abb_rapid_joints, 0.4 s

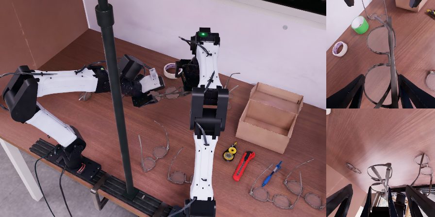R joints 26 120 125 -82 -24 72, 363 12 235, 0 46 -89, -67 -66 -34, 76. L joints -27 66 45 -22 0 26, 305 94 194, 66 -33 -67, -67 -67 -33, 49. Camera -430 -374 1021, 60 35 -72, 50 -87 0
T_ROB_R: MoveAbsJ [26.1,119.7,125.0,-82.2,-24.2,71.6], vmax, fine, tool0;
T_ROB_R: g_MoveTo 76.3;
T_ROB_L: MoveAbsJ [-27.5,66.1,45.4,-21.6,-0.4,26.1], vmax, fine, tool0;
T_ROB_L: g_MoveTo 49.0;

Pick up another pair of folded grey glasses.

T_ROB_R: MoveAbsJ [27.3,119.3,122.2,-79.4,-23.5,72.8], vmax, fine, tool0;
T_ROB_R: g_MoveTo 75.7;
T_ROB_L: MoveAbsJ [-27.7,64.6,45.0,-21.6,-0.7,26.9], vmax, fine, tool0;
T_ROB_L: g_MoveTo 38.3;
